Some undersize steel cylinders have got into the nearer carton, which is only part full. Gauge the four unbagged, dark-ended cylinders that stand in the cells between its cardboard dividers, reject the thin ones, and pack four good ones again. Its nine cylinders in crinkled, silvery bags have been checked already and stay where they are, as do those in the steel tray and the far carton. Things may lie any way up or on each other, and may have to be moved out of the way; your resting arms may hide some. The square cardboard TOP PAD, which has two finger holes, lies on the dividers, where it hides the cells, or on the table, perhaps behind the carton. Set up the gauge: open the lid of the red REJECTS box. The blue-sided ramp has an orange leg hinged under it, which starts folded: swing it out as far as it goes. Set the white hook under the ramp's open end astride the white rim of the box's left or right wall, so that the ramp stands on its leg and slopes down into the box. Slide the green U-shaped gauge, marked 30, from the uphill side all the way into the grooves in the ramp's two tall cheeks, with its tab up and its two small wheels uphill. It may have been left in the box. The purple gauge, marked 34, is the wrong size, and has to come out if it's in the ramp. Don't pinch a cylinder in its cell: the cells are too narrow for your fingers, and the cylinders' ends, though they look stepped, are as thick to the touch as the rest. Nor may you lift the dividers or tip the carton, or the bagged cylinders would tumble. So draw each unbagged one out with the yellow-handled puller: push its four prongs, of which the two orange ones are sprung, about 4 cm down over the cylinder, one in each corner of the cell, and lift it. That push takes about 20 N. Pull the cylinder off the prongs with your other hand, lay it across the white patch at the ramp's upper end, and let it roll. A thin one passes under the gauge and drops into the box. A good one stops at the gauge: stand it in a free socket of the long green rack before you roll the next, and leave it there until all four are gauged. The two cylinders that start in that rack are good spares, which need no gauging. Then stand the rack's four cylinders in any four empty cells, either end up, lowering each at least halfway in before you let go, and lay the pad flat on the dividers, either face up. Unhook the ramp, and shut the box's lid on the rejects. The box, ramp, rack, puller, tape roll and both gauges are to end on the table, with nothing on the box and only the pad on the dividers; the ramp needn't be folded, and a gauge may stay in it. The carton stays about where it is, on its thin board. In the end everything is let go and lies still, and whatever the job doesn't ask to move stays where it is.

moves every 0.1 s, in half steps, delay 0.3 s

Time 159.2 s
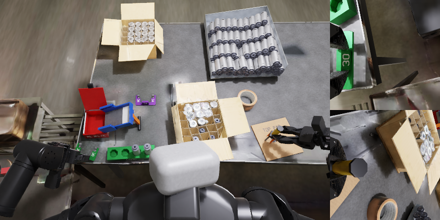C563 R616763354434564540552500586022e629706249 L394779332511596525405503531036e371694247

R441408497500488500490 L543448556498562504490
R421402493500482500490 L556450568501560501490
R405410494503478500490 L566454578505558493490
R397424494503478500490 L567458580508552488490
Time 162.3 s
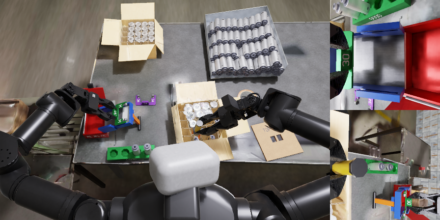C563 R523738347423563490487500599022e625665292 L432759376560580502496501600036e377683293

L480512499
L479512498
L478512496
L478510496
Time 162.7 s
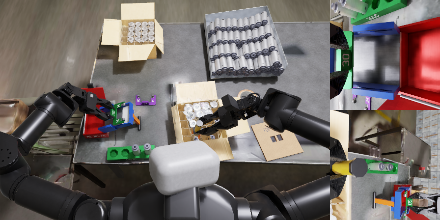C563 R523738347423563490487500599022e625665292 L430760376560580502495501600036e377683293

L477510499
L480510499
L486508499
L493504498
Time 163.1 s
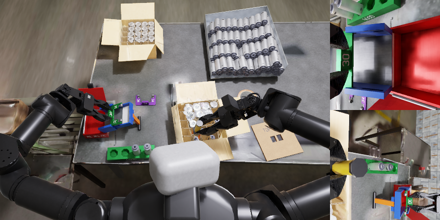C563 R523738347423563490487500599022e625665292 L426762376560580502495501600036e376684292

L496502498
L496502498
L496502498
L496502498
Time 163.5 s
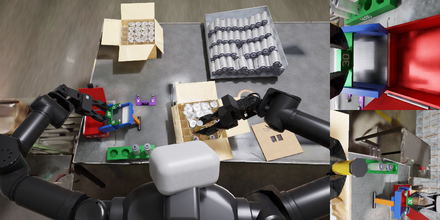C563 R523738347423563490487500599022e625665292 L424763376559580502495501600036e376684292

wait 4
L489504499
L477510499
L469514498
L467514500
L467514500501500499490
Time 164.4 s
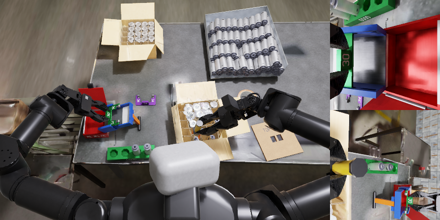C563 R523738347423563490487500599022e625665292 L423763375559580502495502600036e376684292

L467514500
L470512500
L473510500
L486504502
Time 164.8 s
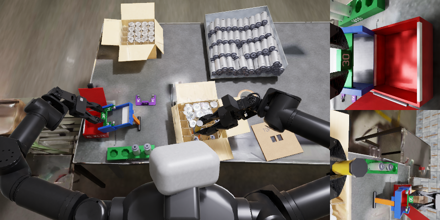C563 R523738347423563490487500599022e625665292 L416766375560580502496501600036e376686292

L494500503
hold
hold
hold
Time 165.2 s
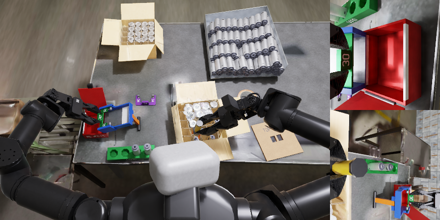C563 R523738347423563490487500599022e625665292 L412768374560580502495501600036e377687292

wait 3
R501512501 L500500503499500499515
R503522503499500499490 L500500503499500499515
R503534500 L500500500500500500513
R501536499 L506502497500502500506
R502534496 L506502497
R500528497 L503502497
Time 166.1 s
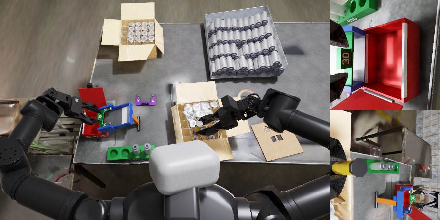C563 R523740347423563490487500599022e624665293 L411768375560580502495501600046e377687293

R499524499 L492482497500500500500
R499522499 L480464496499496501500
R500512500 L486460499494474511506
R500504500 L503464497491454519506
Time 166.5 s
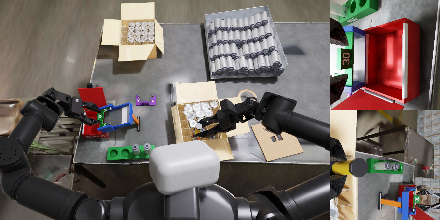C563 R523746347423563490487500599022e624667294 L411767375560580502495502600049e376686292

R501504499 L523462493490450522505
R501504499 L529466493490450522500
L534470493490448522500
R501504499 L531474493490448522500
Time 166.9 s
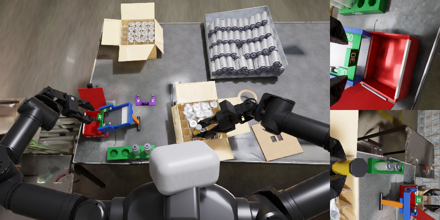C563 R523748347423563490487500599022e623668295 L407761375547588513463506593055e373681286

R501504499 L534472496489450521500
L533472497489448521500
L540470502494444514500
L541472498497436508500e521480535
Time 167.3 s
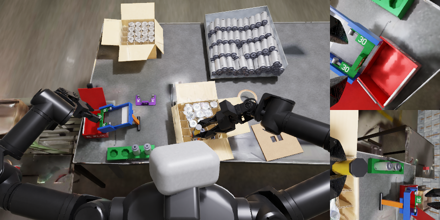C563 R523748347423563490487500599022e623668295 L411757373527594520431505572055e374678287

L551472494496426504500e512480519
L557466491496414504500e505482506
L559464484493404504500e501488501
L561468475488398505500
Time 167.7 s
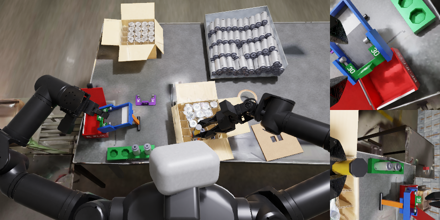C563 R523748347423563490487500599022e623668295 L418753374515596524412502547055e378675295

L561474463484400503500
L564482458482410501500
L573486464478426493500
L579486474477438486500
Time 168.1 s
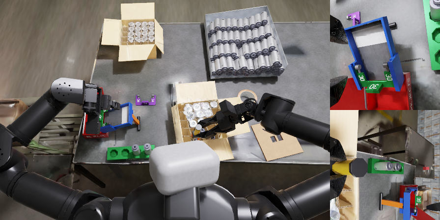C563 R523748347423563490487500599022e623668295 L429746376502595530400503498055e379673296

L576486488476452476500
L571486492473460468500
L564486496472460463500
L565486498472460460500e512498513
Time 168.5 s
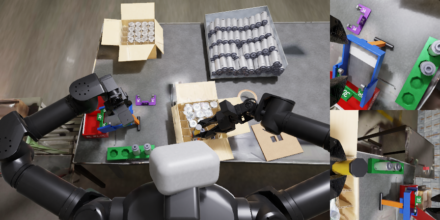C563 R523748347423563490487500599022e623668295 L443742371498599513416505446055e383672302

L564486496472462458500e507502507
L560486497472462460500
L560488497472462460500
L561488496471464459500
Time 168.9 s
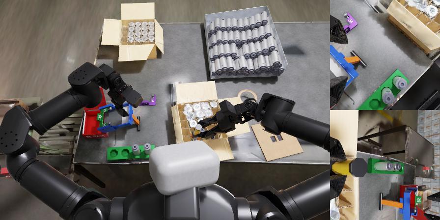C563 R523748347423563490487500599022e623668295 L459738369530595494442513420055e386672306

L560490494471464459500
L555490496472462460500
L543494494479472471500
L529498493484482479500
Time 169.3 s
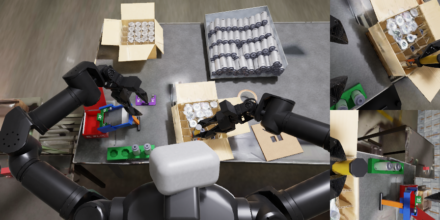C563 R523748347423563490487500599022e623668295 L471734369557582488467510406055e386675306

L516500494492492488500
L503504494
L503502494
L503502494
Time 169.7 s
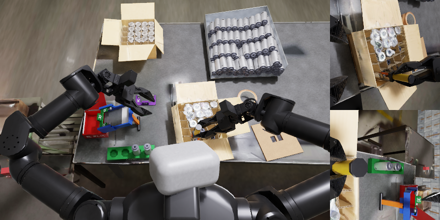C563 R523748347423563490487500599022e623668295 L479732369574567490486501401055e384678305

L503504494
L503504494
L503502494
L503502494
L503502494
L502502496
L503502494
L502502496
L502502496
L502502496
R501510499 L502502496
R503518497 L502502496
R504526496497500497490 L500502497
R509530495 L500502497
R509532495
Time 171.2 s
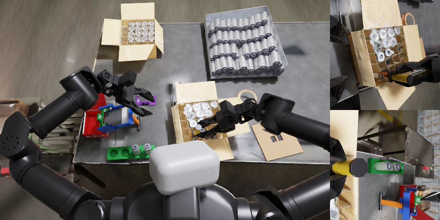C563 R523748347423562490487500599022e623668296 L479733369574566490487501401055e384679305

R510532493496500496490
R510534491495500494490
R506526495
R504524496
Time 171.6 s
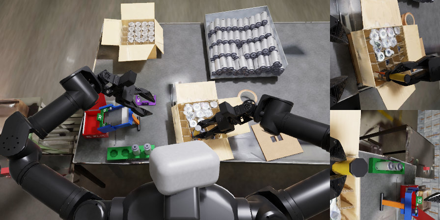C563 R523752347423563489486500599022e623669297 L479733369574566490486501401055e384679305

R506524495
R506524495
R506524495
R506522495
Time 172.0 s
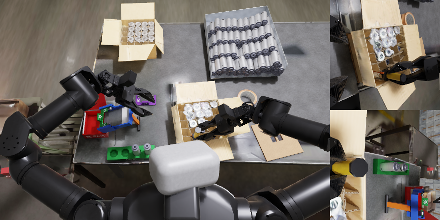C563 R524756347424563489486501599022e622670298 L479733368574566490486501401055e384679305

R509522495
R506504497499502496490
R503488500500502497490
R503462500
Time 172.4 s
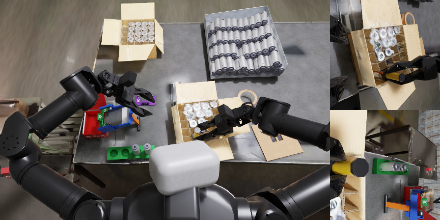C563 R523756347423563489486501599022e622670298 L479733368574566490486501401055e384679305

R499436501501498501490
R490402507504498504490
R490388507504500504490
R490380507505498506490
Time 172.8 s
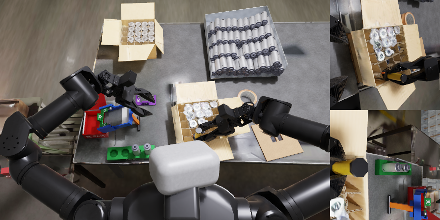C563 R525754346425565489487502599022e623669297 L479733368574566490486501401055e384679305

R491382505504498504490
R488392508504500504490
R485402508505500506490
R468432518504506510490
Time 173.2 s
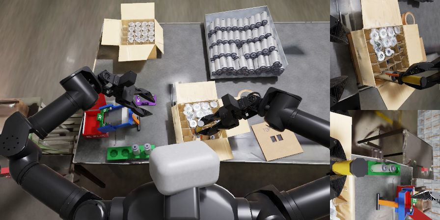C563 R525736346424564488487503599022e625664291 L479733368574566490486501401055e384679305

R449456530502510517490
R420470546502516526490
R398472560500522533490
R392472560501522534490
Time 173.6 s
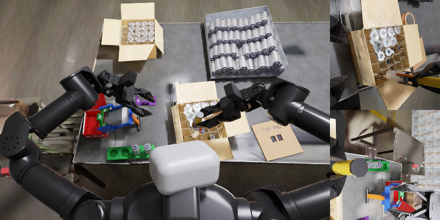C563 R520722349421561492490501600022e624660290 L479733368574566490486501401055e384679305

R395474557501522534490
R422476541502516526490
R446480527502510517490
R471480516502506511490
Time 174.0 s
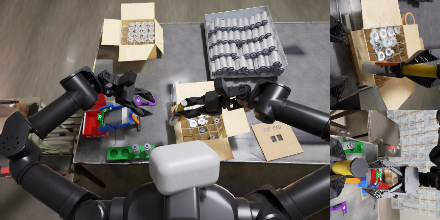C563 R501718362410543506507500600022e619661300 L479733368574566490486501401055e384679305

R486478505501502507490
R494478503
R494478503
R494478503
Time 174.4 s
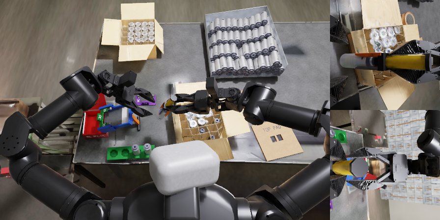C563 R492718367407535513514501599022e615664306 L479733368574566490486501401055e384679305

R494478503
R494478503
R496482501
R497488500
R500492500
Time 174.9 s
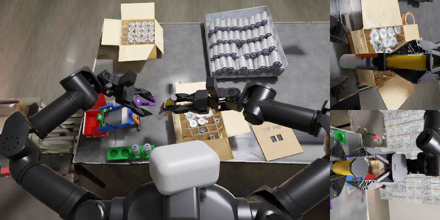C563 R492717367407534513515501599022e615664306 L479733368574566490486501401055e384679305

R500494500
R499494501
R499494501
R499494501
R499496501
R499496501
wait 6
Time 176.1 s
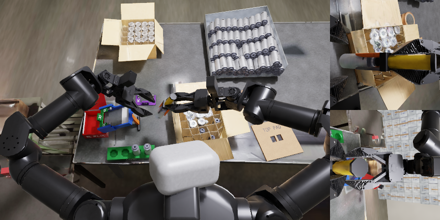C563 R491715367407533513514501599022e615664306 L479733368574566490486501401055e384679305

L517518495
L533534492
L540542485
L537538488497502500500
L523522493497502500460
L509506498499502501460
L503498503500500500460
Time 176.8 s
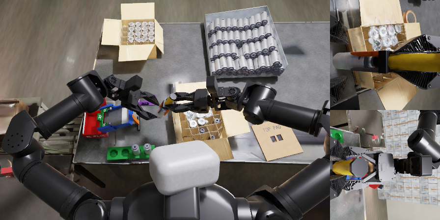C563 R491715367407533513514501599022e615664306 L485739367574566490487501401055e385681306

L501498501500500500468
L501498501500500500468
L501498501500500500468
hold
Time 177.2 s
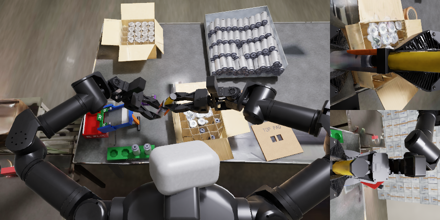C563 R491715367407533513514501599022e615664306 L486741366574566489486500401033e386682308

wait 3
R504486499 L499508501
R509474498 L496520501
R511464498 L490530501
R511460498 L484540501
R514462498 L482536501
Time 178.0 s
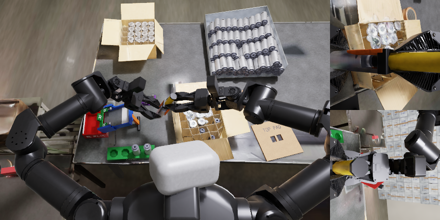C563 R492714367407534513514501599022e615663305 L487741366575566489485500401033e387682308

R519482494500498497490 L487520504503502500490
R531512493498494491490 L473500509512514508490
R543538491496492487490 L461486511518524516490
R570570488497488481490 L450468519527532521490
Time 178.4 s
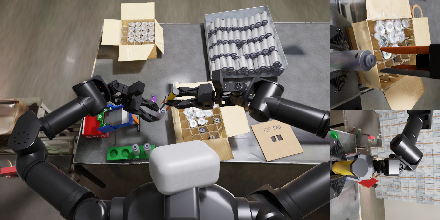C563 R494706367406532513514500599022e617661302 L484748366574567488485499401033e387683308

R589588482495484477490 L442464520533540527490
R598596484496486474490 L437472520537542526490
R599594481497484473490 L438482521540544523490
R596592481497484476490 L432492521540542520490
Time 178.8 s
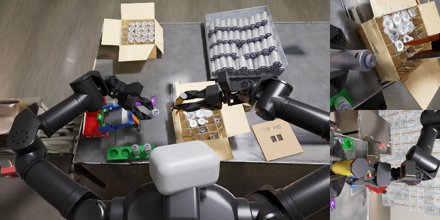C563 R504713363409541505504499600022e620662299 L474746368560578485465509407033e387681308

R592588482498484477490 L432494521542540516490
R570572485497490481490 L431494519540540512490
R549552488496494487490 L434494519541540509490
R524530491497496494490 L435508521541538506490
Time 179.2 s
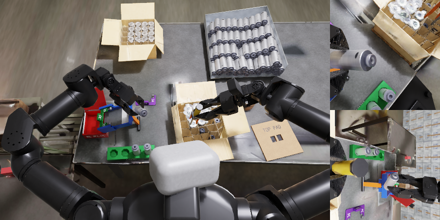C563 R523729360417556493491498600022e622664296 L461744371542591493434525429033e385678306

R512520495 L440520520540536502490
R506514495 L438540515540536499490
R506514495 L438552515538536498490
R506514495 L454540509527526497490
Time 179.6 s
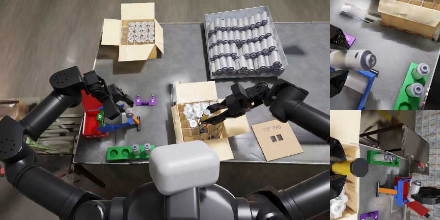C563 R531736359422561490486498599022e623666296 L448746375535593509415536463033e381678301

R504510496 L470524506517516498490
R503506497 L488506505509508498490
L494498503
L501492504
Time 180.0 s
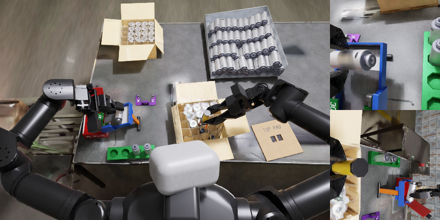C563 R532738358422562489486500599022e623666296 L437756378540589523410542495033e378681295

L503494503
L503494503
L503494503
L503494503
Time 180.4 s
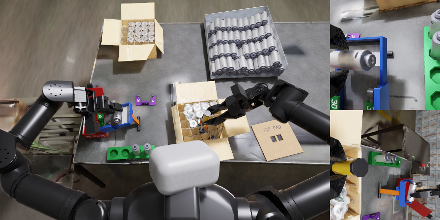C563 R532738358422562489486500599022e623666296 L436757378540589523410542495033e378681295

L503494503
L503494503
L501496501
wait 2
L503504503504498499490
L505512506508496500490
L506520500
L509520498
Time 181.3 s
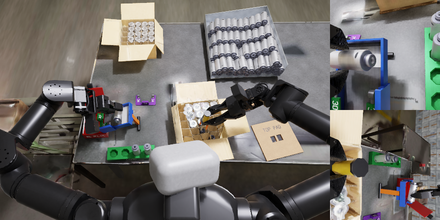C563 R532738358422562489486500599022e623666296 L436756378541588524410543495033e377682295

L507518502501498501490
L506516503504498502490
L504514499508496500490
L503514497514492501490
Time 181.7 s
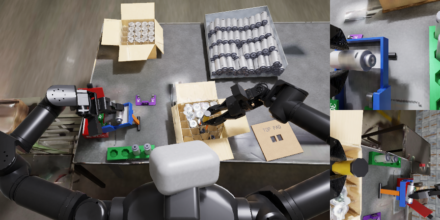C563 R532738358422562489486500599022e623666296 L438759379540587528410543495033e376683293

L505514493514494501490
L505514493514494501490
L502510496508496500490
L502506493
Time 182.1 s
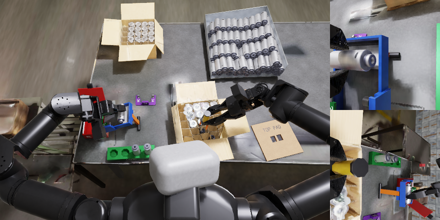C563 R532738358422562489486500599022e623666296 L439761380538585537410543495033e375684289

hold
hold
hold
hold
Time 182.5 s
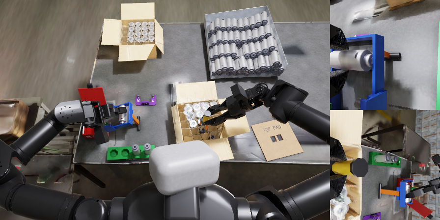C563 R532738358422562489486500599022e623666296 L439762380538583542410543495033e373684285

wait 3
R501510501 L500502500500500500514
R503522503500500503490 L500500500500500500508
R503530503 L500500500500500500506
R501536501
R500530500
R500524500
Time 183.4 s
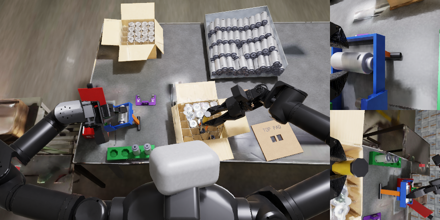C563 R532741358421561489486500599022e623668296 L439762380537583542410543495039e373684285

R499520501 L492486497
R499518501 L485468498
R500512503 L477460499500500500505
R500504503 L473464497500500503505
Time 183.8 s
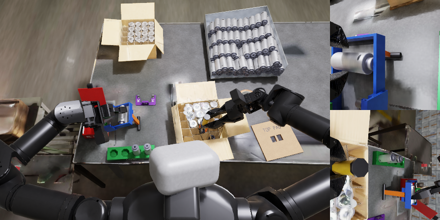C563 R532746358421561489486500599022e622670298 L439762380537583542410543495040e373684285

L464490487498500507500
L457508479497500508500
L457518477495502510500
L463516480494502508500
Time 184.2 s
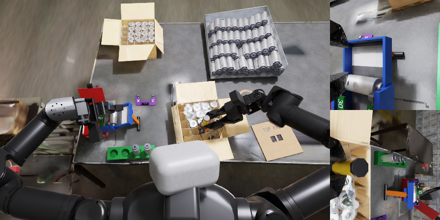C563 R532749358421561489486500599022e622670299 L435755379537583542409542496043e372683282

L478510488
L490506495
L497504497
L497504497
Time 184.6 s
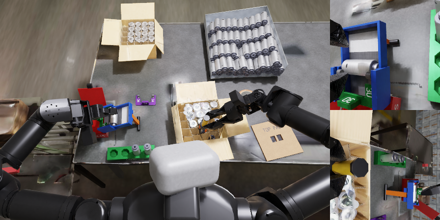C563 R532749358421561489486500599022e622670299 L428757375533586539407537496044e372682280

L497504497
L497504497
L497504497
L499504499
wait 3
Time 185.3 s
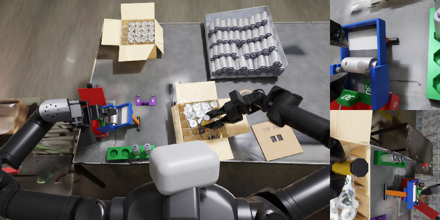C563 R532748358421561489486500599022e622670299 L427758375532586538407537495044e371682280

R501508499 L500520497501500504500
R503514497499502499490 L503540494501500507500
R503522494 L511552488498500507500
R502524493 L510550491497500506500
R503524492496500498490 L511540498
R506528492 L511530503
R508534490 L507516505500500500460
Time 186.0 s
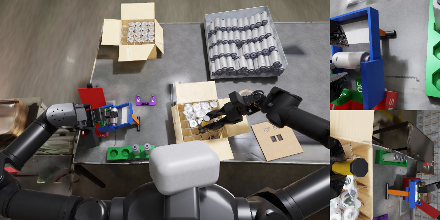C563 R532750358421561490487500599022e622671299 L427765374528588539406532495044e372683280

R508538490496500496490 L504508502500500500460
R508536490496500496490 L503502500500502500466
R506530492 L503502500500502500468
R508530490 L503502500500500500468
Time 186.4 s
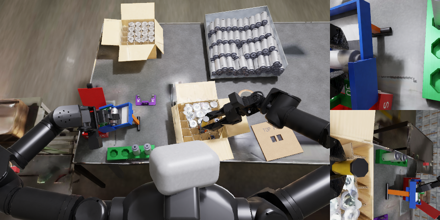C563 R532753358421561490487500599022e621672300 L428770375527588539405532495033e372684282

R508530490 L503502500500500500468
R506524492 L513494502
R506518492 L522488504
R503502494 L524476505
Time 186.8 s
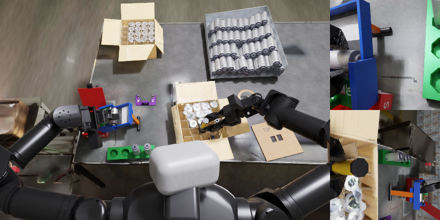C563 R532756358421561489487500599022e621673301 L428770375527588539405532495032e372684283

R500488497499500499490 L521464505
R499470499 L502446509
R497452503503498503490 L491434511
R494424505 L487438504500496497490
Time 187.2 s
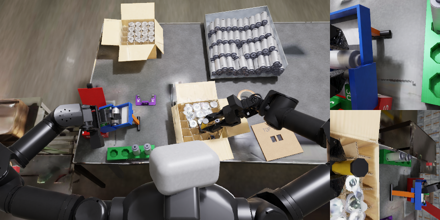C563 R533757358422561489487501599022e621673301 L431768374527589538405531494032e373684283

R496410504 L492446497497492497490
R494400505 L503452470486478496490
R494400505 L512454448473468494490
R496402504 L520458430468462491490
